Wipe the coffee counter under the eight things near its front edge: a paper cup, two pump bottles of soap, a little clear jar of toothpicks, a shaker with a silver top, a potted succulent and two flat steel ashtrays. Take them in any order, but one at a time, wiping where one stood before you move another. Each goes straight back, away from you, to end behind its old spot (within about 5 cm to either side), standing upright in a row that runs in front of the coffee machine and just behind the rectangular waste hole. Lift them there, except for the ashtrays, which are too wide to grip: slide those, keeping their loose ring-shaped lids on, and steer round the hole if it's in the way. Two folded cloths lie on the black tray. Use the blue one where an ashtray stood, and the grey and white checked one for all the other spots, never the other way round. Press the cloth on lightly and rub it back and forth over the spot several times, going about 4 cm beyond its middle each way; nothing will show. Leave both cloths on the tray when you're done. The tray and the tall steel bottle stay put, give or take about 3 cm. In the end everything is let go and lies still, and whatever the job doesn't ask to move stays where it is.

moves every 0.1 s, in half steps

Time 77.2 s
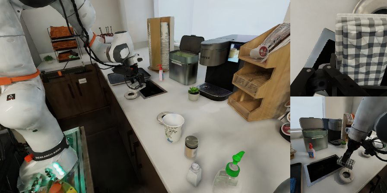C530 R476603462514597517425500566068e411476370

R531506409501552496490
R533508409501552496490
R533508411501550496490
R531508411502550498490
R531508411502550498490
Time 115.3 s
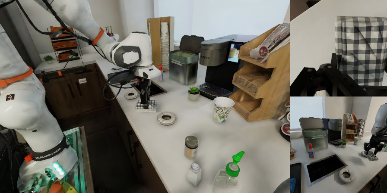C530 R489604402500600499518501598066e403472356

R510498407500506500490
R514502404502506500490
R520500405502506500490
R523498413502506498490
R532496417502508498490
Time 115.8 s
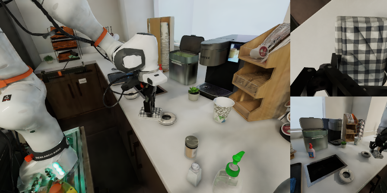C530 R494604385499600499525502597066e403472353

R541496420502508498490
R546496427502508498490
R561498432502506498490
R572502437502506500490
R577506442500506500490
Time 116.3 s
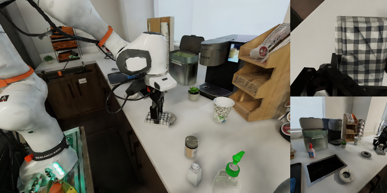C530 R502603373500600499532501595066e404472351

R582516445500508502490
R584524447502508502490
R576528456502506502490
R558554470
R542576484
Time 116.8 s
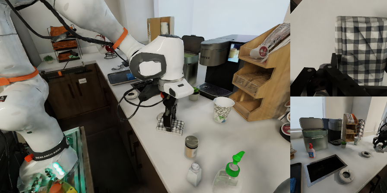C530 R514606361500600498537502593066e415475353

R528596497
R523606502
R492578491
R462548480
R451518478
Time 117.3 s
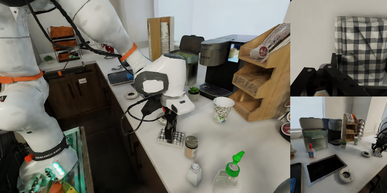C530 R513619360498600497537503593066e424478356

R439502474505500495490
R426500470
R448512481
R477522494
R519522513
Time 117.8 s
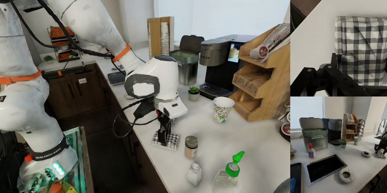C530 R508619357499600499539502592066e421477354

R547522524
R575520535
R595520544
R604522549
R604524549
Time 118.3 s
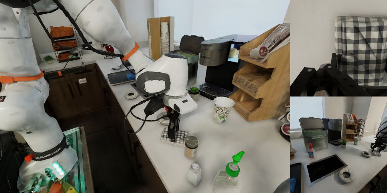C530 R519619362501600499537501593066e427480357

R595524546
R587524544
R543514525
R501504508
R457504489
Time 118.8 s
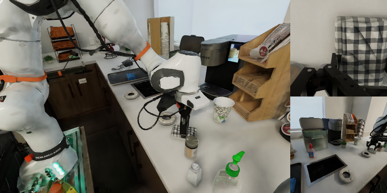C530 R529619366500600498536501593066e433483359

R427504478
R403504466
R388504461
R381502458
R379502458
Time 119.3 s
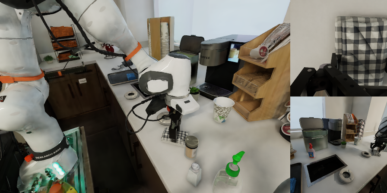C530 R516619360498600499539502592066e427479357

R388502461
R398502465
R444512483
R488522500
R534522518
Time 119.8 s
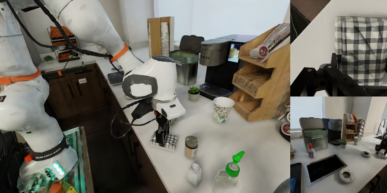C530 R506619356499600499539501592066e419476353

R564522529
R588520539
R602522547
R606524548
R606524550
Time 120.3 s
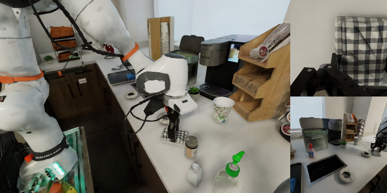C530 R519619362501600499537501593066e427480357

R597522546
R589522543
R543514525
R501504508
R456504490
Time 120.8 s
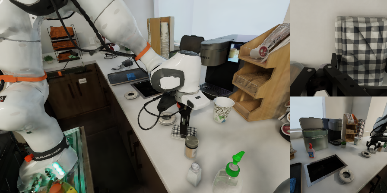C530 R529619366500600498536501593066e433483359

R427504478
R401504467
R388504461
R381502458
R381502458
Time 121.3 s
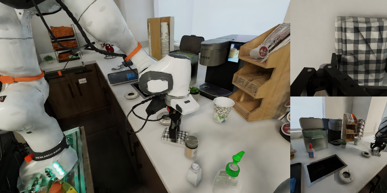C530 R518619361499600499539502592066e427480357

R388502461
R398502465
R444512483
R488522502
R531522517
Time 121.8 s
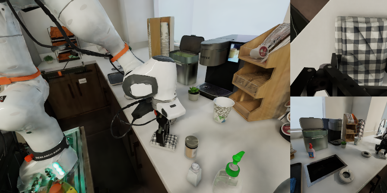C530 R506619357499600499539501592066e419476353

R562522528
R588520537
R601522545
R604524549
R604524549
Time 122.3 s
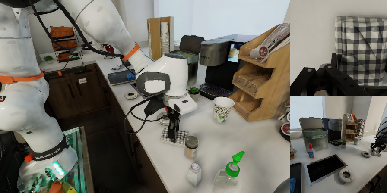C530 R517619361501600499537501593066e426479357

R595522546
R589522543
R543514525
R501504508
R458504491
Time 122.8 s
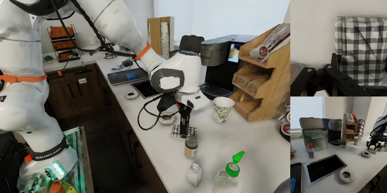C530 R529619366500600498536501593066e434484360

R427504478
R405504468
R416504472
R418502474
R425504477
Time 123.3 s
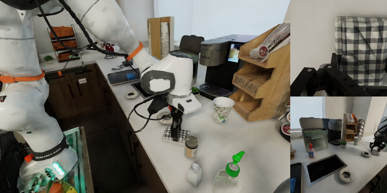C530 R519619362498600499539501592066e428480357

R431504478
R439504478
R446504481
R454504484
R459504485
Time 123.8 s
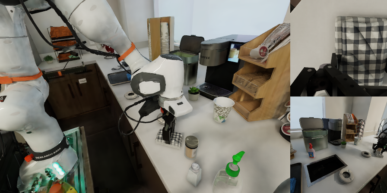C530 R511619359498600499539501592066e423478355

R463504486
R467504486
R469504485
R469504485
R476504488
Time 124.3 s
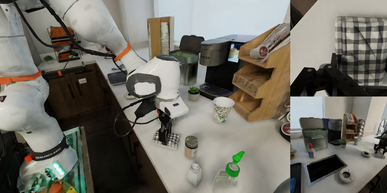C530 R508619358498600499539501592066e421477354

R480504489
R484504491
R486504492
R486504492
R488504492
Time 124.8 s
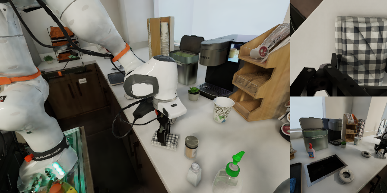C530 R507619357500600500538501592066e419476354

R489502494
R493502497
R496502499
hold
hold
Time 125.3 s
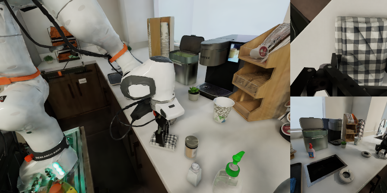C530 R505619357500600500537500593066e418476353

hold
hold
R502500500500500500522
R500500500500500500522
R502474498500498500522
R506446497500496498516
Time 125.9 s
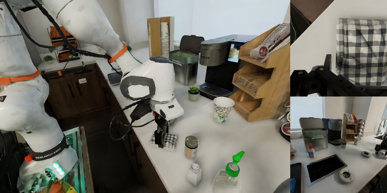C530 R505620356500600500537500593081e418476353

R516422487503486493507
R523406480506476489500
R527410471508466486500
R530420464507462484500
R530434464505458485500
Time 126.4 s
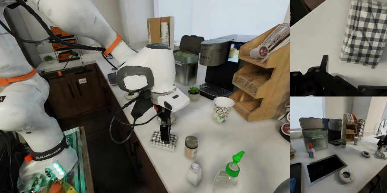C530 R509608351508600501519497598088e410473349

R529446468507458483500
R532450472507458481500
R536450471506458479500
R540450471506458477500
R540450471504456477500
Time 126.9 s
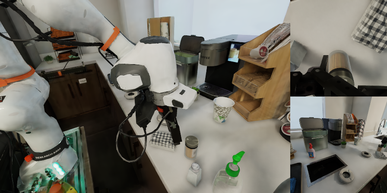C530 R514601343517598506490495599088e406472346

R541448470504456475500
R542448472502458475500
R546446472501458473500
R546446476501458473500
R540456487502470479500
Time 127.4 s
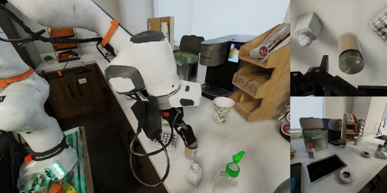C530 R518595336526596511465499594088e403472344

R532466498502482487500
R526474510503492491500
R525478514503496493500
R523480514505498495500
R522480510505500495500
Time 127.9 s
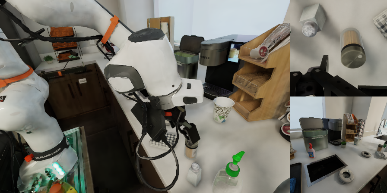C530 R520593335529595513458501591088e402472344

R520482509503500495500
R513488504
R507494503
hold
hold
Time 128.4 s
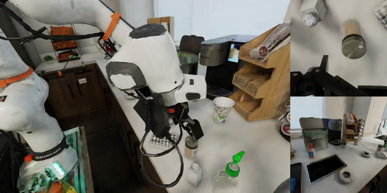C530 R522591336531594514458500591088e403472344

R498504500
R498504500
R498504500
R498504500
R498504500
R498504500
R498504500
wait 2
R507524503500500500485
R513544506500500500485
R521562506500502500487
R529572503
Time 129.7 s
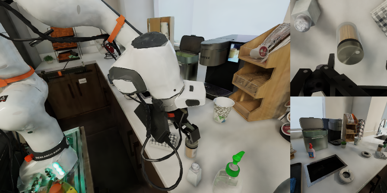C530 R522596338530594517458497591073e407473345

R535572500
R538564497494500499500
R536554496493500497500
R531534492493500497500
R528526495493502497500
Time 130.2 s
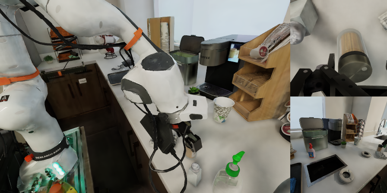C530 R525607339529594516458498591073e418475350

R526520495495502497500
R524518498
R522520498
R522520496495502497500
R519520495495502497500
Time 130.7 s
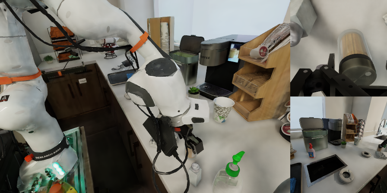C530 R527610340529594516458498591073e421477352

R519520495
R517514493
R517508491
R514502489
R514500489
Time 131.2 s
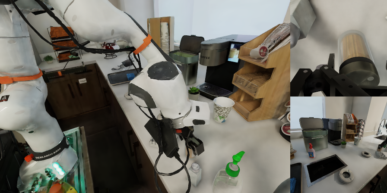C530 R528612341529594516458498591073e424478354

R512500490
R510500490
R508500490
R505502493
R503500495
